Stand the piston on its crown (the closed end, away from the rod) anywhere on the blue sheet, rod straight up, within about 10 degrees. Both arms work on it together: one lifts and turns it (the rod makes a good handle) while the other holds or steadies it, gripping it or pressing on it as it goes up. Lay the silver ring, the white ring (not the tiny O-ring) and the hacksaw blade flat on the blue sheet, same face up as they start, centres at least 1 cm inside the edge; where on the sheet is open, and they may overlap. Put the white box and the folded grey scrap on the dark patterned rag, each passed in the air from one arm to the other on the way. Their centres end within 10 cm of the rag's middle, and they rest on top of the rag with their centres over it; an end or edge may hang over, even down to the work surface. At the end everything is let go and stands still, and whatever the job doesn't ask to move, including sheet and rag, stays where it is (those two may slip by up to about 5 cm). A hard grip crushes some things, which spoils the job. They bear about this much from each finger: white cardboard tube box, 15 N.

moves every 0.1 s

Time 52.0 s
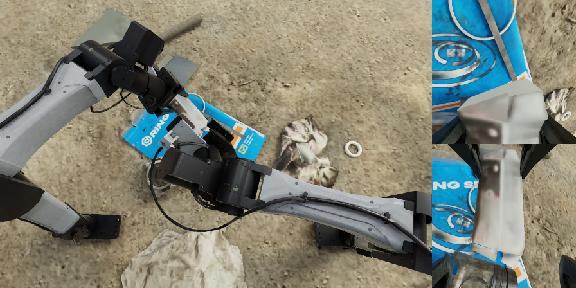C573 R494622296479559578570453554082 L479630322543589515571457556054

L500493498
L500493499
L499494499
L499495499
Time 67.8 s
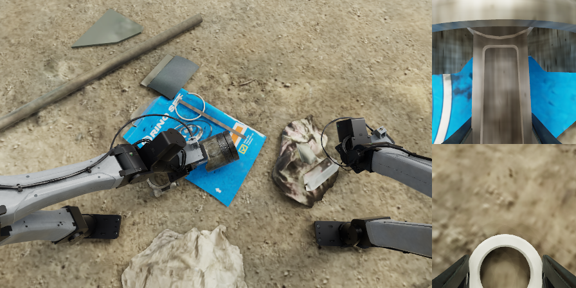C573 R624675294559578523548490413054 L485665285548586518536499407034

R455442516511486503490 L509480502499501502490
R439442518512479504490 L507479500500499499490
R431447514510475504490 L506477498502497496490
R424455507509472505490 L501477493502492495490
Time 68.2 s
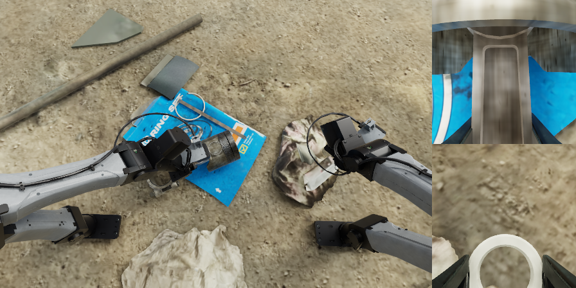C573 R607660296550578537568491427054 L485664285543589517537499407034

R422459501508472505490 L497477487502488495490
R421464492507472506490 L492478482503483495490
R421467486506472507490 L487479478502480495490
R422473477506471507490 L482480475501478495490
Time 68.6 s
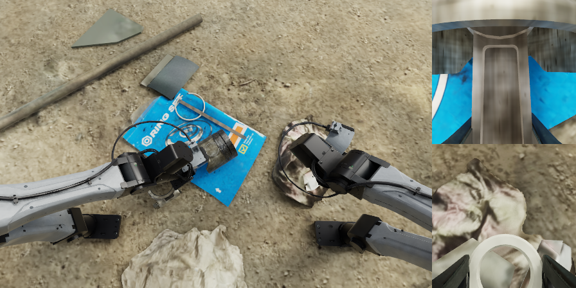C573 R582652292533578553589492456054 L484664282539589525552502414034

R423476471505471507490 L481480474501477494490
R426483465504469507490 L482479476502478494490
R426488463504468507490 L482479478502479494490
R425497464503467506490 L483479481503484494490
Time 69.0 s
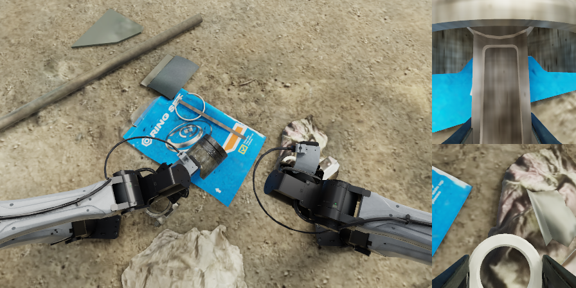C573 R558650281508578562600496492054 L479664274531589533569502428034

R424503466502465504490 L483480484503487494490
R425509469501465502490 L484480488503492494490
R425514471501464501490 L484480491504496495490
R427520472501464500490 L489481496505498495490
